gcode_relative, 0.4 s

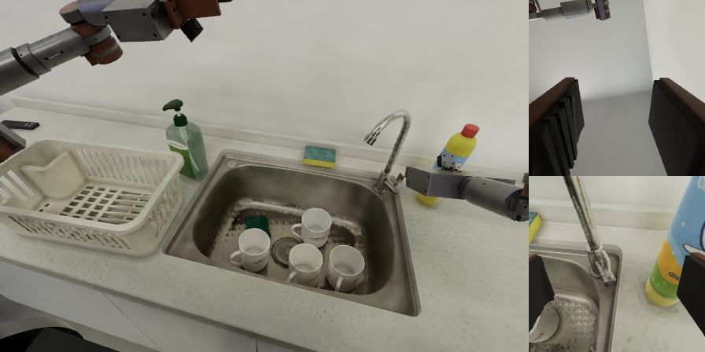R 669 -238 139, 84 12 -53, 13 -99 -1, 71. L 555 199 480, -8 -99 11, 97 -6 25, 34. Base. Head 15 42. Camera 148 22 536, 71 19 -68, 25 -97 0

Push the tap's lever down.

T1 G91 G1 X64.3 Y42.9 Z-65.1 A0.0 B0.4 C-0.1 S72.0
T2 G91 G1 X0.0 Y0.0 Z0.0 A0.0 B0.0 C0.0 S33.6
M100 (base) 0.0 0.0 0.2
